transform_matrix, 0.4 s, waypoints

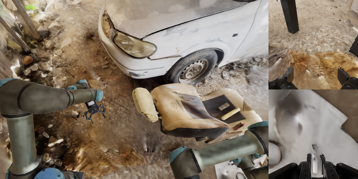R 288 -853 -131, 0 1 -100, 87 50 1, 20. L 419 237 192, -63 -44 -64, -58 82 0, 88. Camera -51 -57 1171, 63 4 -78, 7 -100 0
right matrix: -0.498 0.867 0.003 0.288 0.867 0.498 0.006 -0.853 0.004 0.005 -1.000 -0.131; gripper: 0.020
left matrix: -0.522 -0.575 -0.630 0.419 -0.366 0.818 -0.444 0.237 0.770 -0.002 -0.638 0.192; gripper: 0.088

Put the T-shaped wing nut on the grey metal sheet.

right matrix: -0.498 0.867 0.003 0.288 0.867 0.498 -0.004 -0.854 -0.004 0.001 -1.000 -0.021; gripper: 0.085
left matrix: -0.522 -0.575 -0.630 0.420 -0.366 0.818 -0.443 0.237 0.770 -0.001 -0.638 0.192
